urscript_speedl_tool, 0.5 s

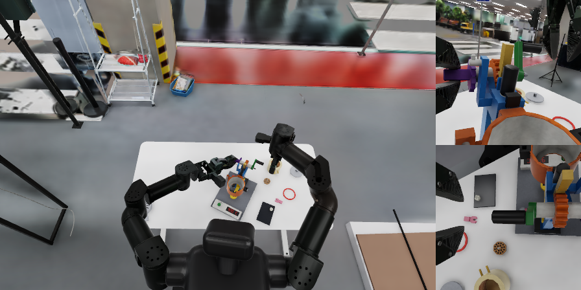R 319 1150 619, -3 98 -22, 45 21 87, 38. L 125 1184 702, 80 34 50, -18 92 -35, 16. Camera 1399, 2 83 56, 100 -2 0

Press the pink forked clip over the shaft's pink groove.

speedl(in_tool([-0.064, 0.004, 0.134, -0.20, 0.00, -0.11]), a=5) # right
rq_move(156) # right
speedl(in_tool([0.000, 0.000, 0.000, 0.00, 0.00, 0.00]), a=5) # left
rq_move(255) # left
